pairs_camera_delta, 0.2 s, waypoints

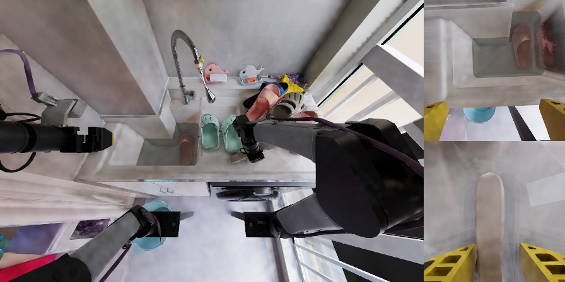R 205 60 579, 40 35 85, 29 83 -48, 41. L -356 -6 357, 1 0 100, 100 1 -1, 94. Camera 556, 0 -49 -87

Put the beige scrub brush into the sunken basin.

R: position x=-6 y=-4 z=+4 rotation rx=+1.4 ry=-2.5 rz=+0.0 grip=-4 | L: position x=+0 y=-1 z=+0 rotation rx=-0.3 ry=-0.3 rz=-0.3 grip=+1
